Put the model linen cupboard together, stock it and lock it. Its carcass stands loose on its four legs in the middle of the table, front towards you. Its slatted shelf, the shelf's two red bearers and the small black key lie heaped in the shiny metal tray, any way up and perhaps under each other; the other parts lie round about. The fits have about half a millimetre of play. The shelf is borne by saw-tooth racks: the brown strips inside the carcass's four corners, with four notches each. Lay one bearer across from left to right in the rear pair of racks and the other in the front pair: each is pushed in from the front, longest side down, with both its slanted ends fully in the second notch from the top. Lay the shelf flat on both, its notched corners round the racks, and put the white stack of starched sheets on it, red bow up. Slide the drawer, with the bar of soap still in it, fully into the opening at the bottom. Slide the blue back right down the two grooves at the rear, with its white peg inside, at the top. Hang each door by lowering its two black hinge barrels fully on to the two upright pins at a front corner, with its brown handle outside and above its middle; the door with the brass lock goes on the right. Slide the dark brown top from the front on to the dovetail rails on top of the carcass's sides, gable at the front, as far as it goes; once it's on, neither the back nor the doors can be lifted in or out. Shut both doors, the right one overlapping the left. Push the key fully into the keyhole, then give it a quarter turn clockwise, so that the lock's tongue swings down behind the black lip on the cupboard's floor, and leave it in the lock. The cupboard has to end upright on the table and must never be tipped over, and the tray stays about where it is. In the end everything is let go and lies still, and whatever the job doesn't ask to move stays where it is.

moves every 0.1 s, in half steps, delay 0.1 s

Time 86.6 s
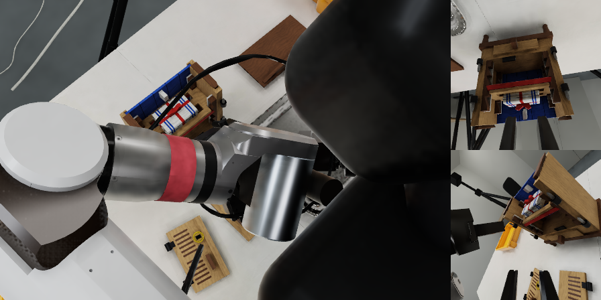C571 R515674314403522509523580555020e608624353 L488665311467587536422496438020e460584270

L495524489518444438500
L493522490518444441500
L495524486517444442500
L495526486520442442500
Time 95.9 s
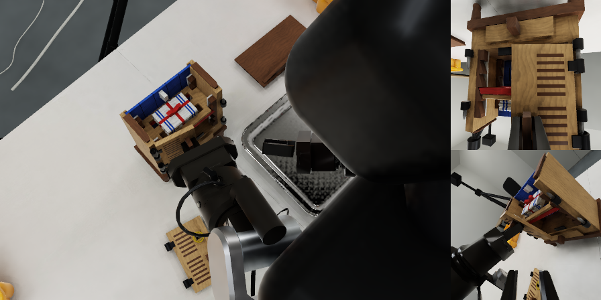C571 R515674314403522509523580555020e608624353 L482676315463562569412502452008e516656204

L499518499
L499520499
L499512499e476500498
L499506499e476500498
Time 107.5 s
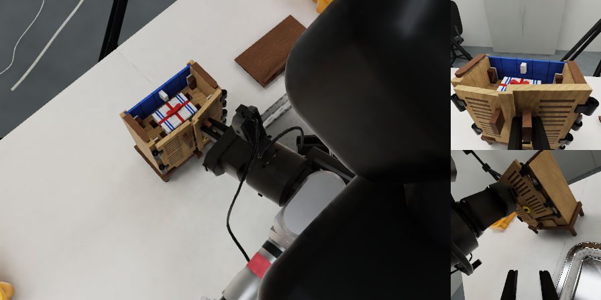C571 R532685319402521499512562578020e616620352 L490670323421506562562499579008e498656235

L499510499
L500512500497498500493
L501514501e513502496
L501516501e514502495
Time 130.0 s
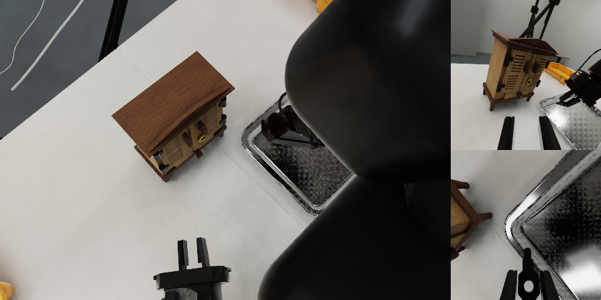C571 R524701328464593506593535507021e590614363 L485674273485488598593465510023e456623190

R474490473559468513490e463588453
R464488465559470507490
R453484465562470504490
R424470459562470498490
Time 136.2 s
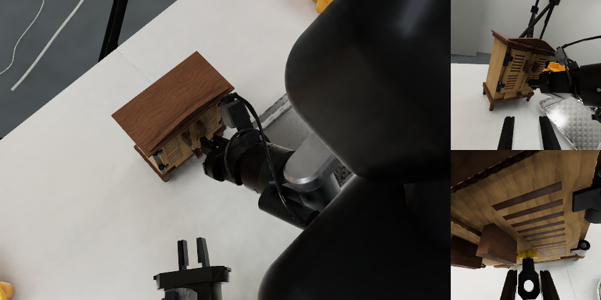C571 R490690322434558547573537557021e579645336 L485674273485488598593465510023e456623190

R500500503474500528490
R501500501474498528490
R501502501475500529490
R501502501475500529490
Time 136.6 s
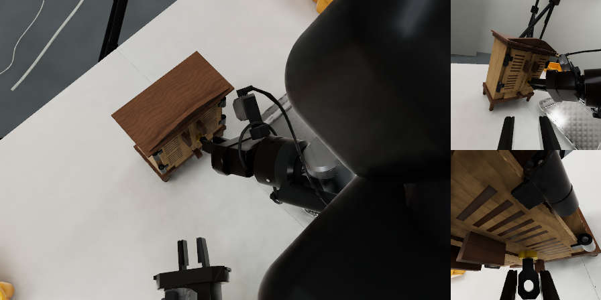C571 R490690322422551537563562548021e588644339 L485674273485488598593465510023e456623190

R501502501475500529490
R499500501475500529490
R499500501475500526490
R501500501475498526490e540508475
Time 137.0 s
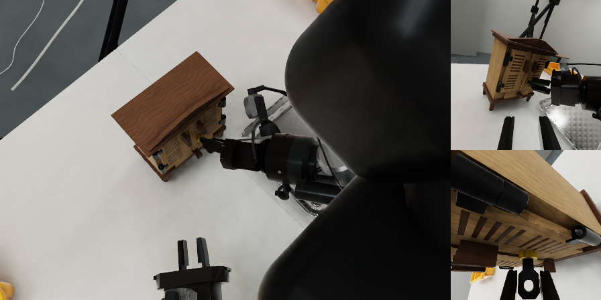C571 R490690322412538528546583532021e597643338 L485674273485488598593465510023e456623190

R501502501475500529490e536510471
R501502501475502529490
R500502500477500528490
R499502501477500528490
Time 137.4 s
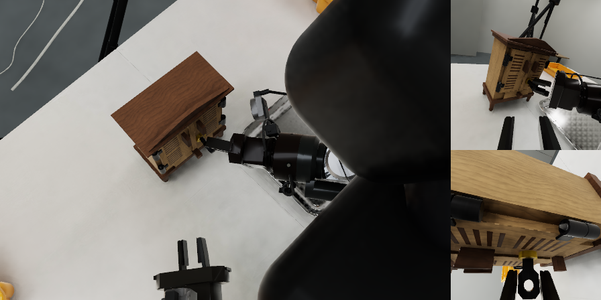C571 R490690322406524522528594517021e601644334 L485674273485488598593465510023e456623190

R499502501477500528490
R500502500477500528490
R500500500480500525490
R499500501483500522490
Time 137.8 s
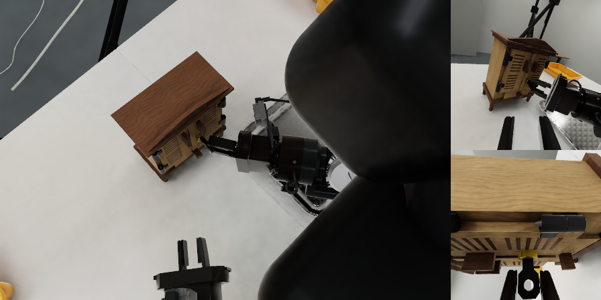C571 R490691322402507519507600498021e599646333 L485674273485488598593465510023e456623190

R499500501490500513490
hold
hold
hold
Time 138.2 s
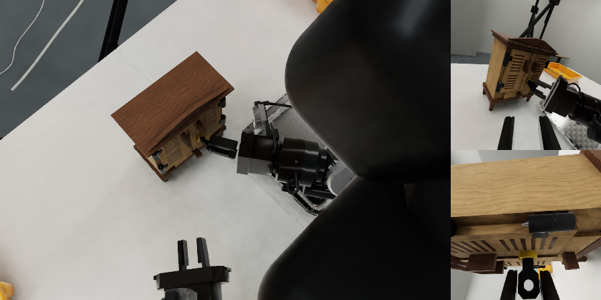C571 R490691322402503518501600494021e596647333 L485674273485488598593465510023e456623190

R499498501500500500516
R499498501500500500516
R500498500500500500514
hold
hold
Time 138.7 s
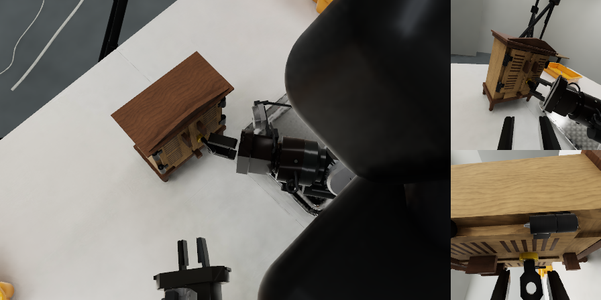C571 R490691322402503519501600494036e597647333 L485674273485488598593465510023e456623190

hold
R516500488
R529500475
R540502464e516498496
R545502463e518498496
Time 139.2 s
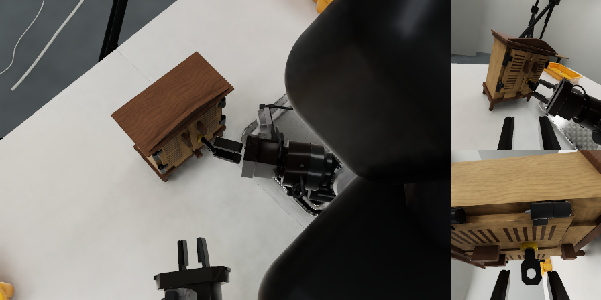C571 R495691318402502519501600494036e599647332 L485674273485488598593465510023e456623190

R549502461
R550500460
R532502475
R510502490
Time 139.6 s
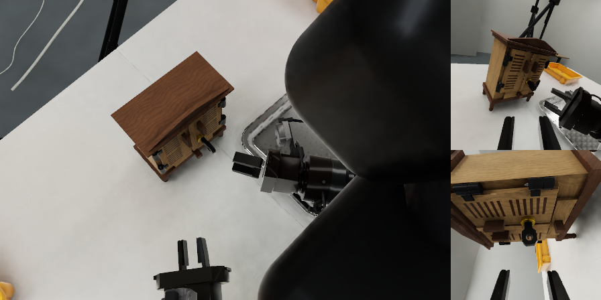C571 R503691312402503519502600494036e603646330 L485674273485488598593465510023e456623190

hold
hold
hold
hold
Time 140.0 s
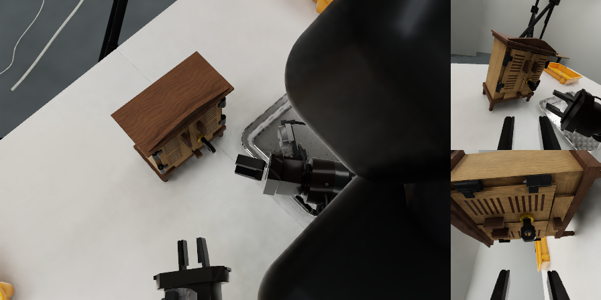C571 R504691311402503518502600493036e604646330 L485674273485488598593465510023e456623190

hold
hold
hold
hold
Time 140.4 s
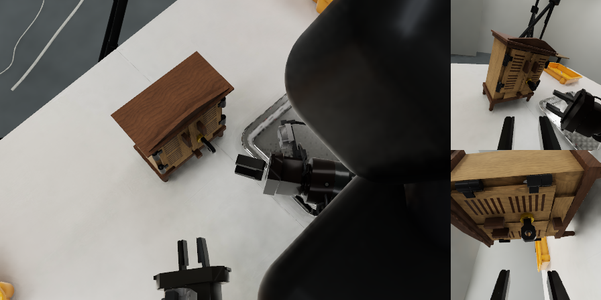C571 R504691311402503519502600494036e604646330 L485674273485488598593465510023e456623190

hold
hold
hold
hold
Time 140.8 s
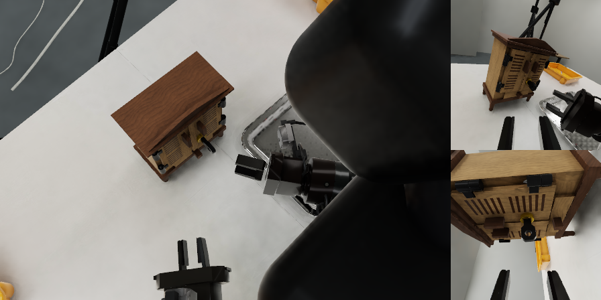C571 R504691311402503519502600494036e604646330 L485674273485488598593465510023e456623190

done
